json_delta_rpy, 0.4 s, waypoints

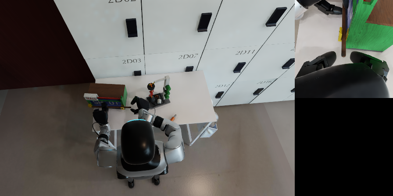R 342 51 74, 18 72 -67, 98 -10 16, 26, tips -15 68 127, -15 102 124, -50 44 58. L 365 224 48, 86 -8 -50, 50 -3 86, 9, tips 7 75 121, 8 91 126, 46 41 54. Camera -126 -34 1085, 46 -1 -89, -7 -100 -2

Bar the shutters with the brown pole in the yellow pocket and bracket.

{"right": {"grip": 0.35, "thumb": {"thumb_x": 0.1, "thumb_y": 0.6, "thumb_z": -0.1}, "index": {"index_x": 0.1, "index_y": -0.3, "index_z": -0.1}, "middle": {"middle_x": 0.0, "middle_y": 0.0, "middle_z": -0.1}}, "left": {"position": {"x": 2.3, "y": 1.2, "z": 4.2}, "rotation": {"roll": 1.3, "pitch": 0.0, "yaw": -2.0}, "grip": 0.00, "index": {"index_x": 0.1, "index_y": 0.2, "index_z": 0.1}}}
